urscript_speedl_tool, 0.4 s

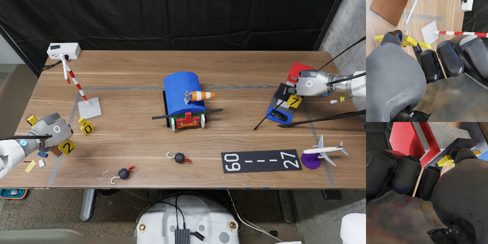R 455 721 595, 30 66 69, 90 4 -44, 18, tips -77 -149 222, -76 -176 223, -38 -138 130, -17 -140 127, 0 -150 119. L -427 721 389, -56 74 38, 53 -3 84, 19, tips -53 156 217, -55 186 219, -22 148 125, -2 150 121, 15 159 110. Camera 869, 0 85 53, 100 0 0

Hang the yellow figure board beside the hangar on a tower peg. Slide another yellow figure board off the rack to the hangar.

speedl(in_tool([0.001, 0.000, 0.006, 0.01, 0.10, -0.01]), a=5) # right
rq_move(255) # right
set_thumb([0.000, 0.000, 0.000]) # right
set_index([0.000, 0.000, 0.000]) # right
set_middle([0.000, 0.000, 0.000]) # right
set_ring([0.000, 0.000, 0.000]) # right
set_little([0.000, 0.000, 0.000]) # right
speedl(in_tool([0.000, 0.000, 0.000, 0.00, 0.00, 0.00]), a=5) # left
rq_move(255) # left
set_thumb([0.000, 0.000, 0.000]) # left
set_index([0.000, 0.000, 0.000]) # left
set_middle([0.000, 0.000, 0.000]) # left
set_ring([0.000, 0.000, 0.000]) # left
set_little([0.000, 0.000, 0.000]) # left
